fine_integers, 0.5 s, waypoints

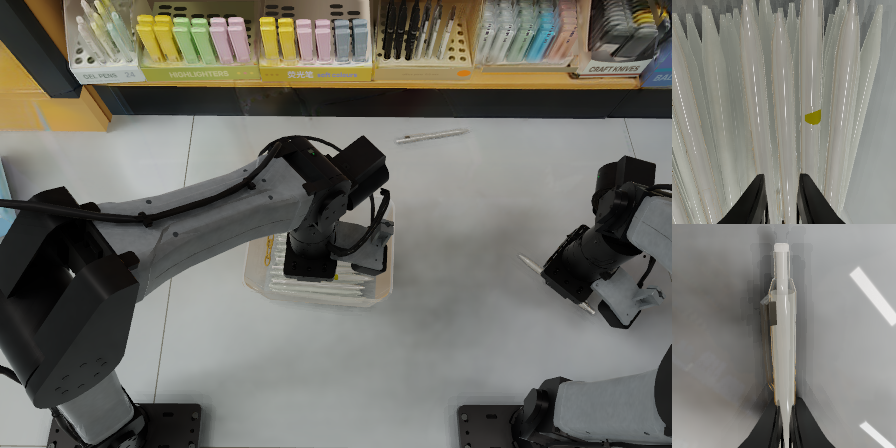R 217 -347 13, 0 0 -100, -72 69 0, 7. L 227 25 63, -1 1 -100, -100 7 1, 17. Camera -1 -3 727, 40 0 -92, 0 -100 1
21676,-34744,1300,-12300,28906,5,714,22707,2534,6273,-21373,23015,232,1705

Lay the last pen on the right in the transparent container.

21202,-31005,10597,-16418,27153,471,0,23147,8754,14195,-21246,23121,370,1689
